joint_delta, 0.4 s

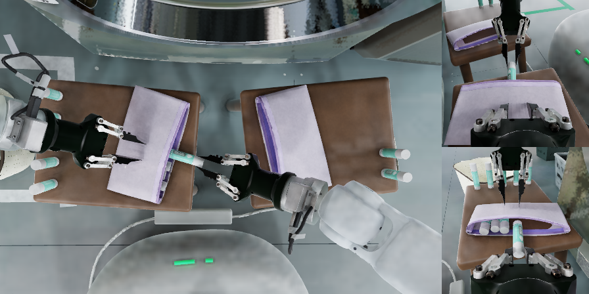R joints -16 35 -54 101 43 -7 -18, 400 -5 266, 24 80 -55, 96 -29 0, 18. L joints 0 -39 53 -78 -30 -6 66, 424 113 287, -20 -68 -71, -96 29 0, 30. Camera 452 -2 956, -3 -6 -100, 0 -100 6

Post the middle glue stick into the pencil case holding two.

R503536500494499477517482 L500500500500500500500499
